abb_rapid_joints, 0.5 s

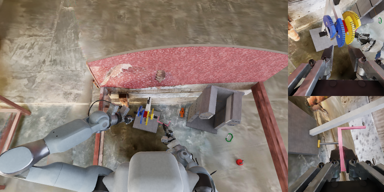R joints -93 58 9 104 -54 0 12, 386 -132 223, 88 38 -27, 37 -20 91, 8. L joints 87 33 -49 -132 -134 28 -8, 369 98 497, 29 -50 -82, -55 -78 29, 29. Camera 53 30 1549, 40 -1 -91, -1 -100 0
T_ROB_R: MoveAbsJ [-92.5,57.8,9.0,104.0,-53.8,-0.1,11.6], vmax, fine, tool0;
T_ROB_R: g_MoveTo 8.3;
T_ROB_L: MoveAbsJ [86.6,33.3,-49.3,-132.4,-133.5,28.1,-7.8], vmax, fine, tool0;
T_ROB_L: g_MoveTo 28.7;

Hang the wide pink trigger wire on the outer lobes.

T_ROB_R: MoveAbsJ [-82.7,61.5,1.4,99.9,-70.2,-1.7,18.2], vmax, fine, tool0;
T_ROB_R: g_MoveTo 0.0;
T_ROB_L: g_MoveTo 29.0;
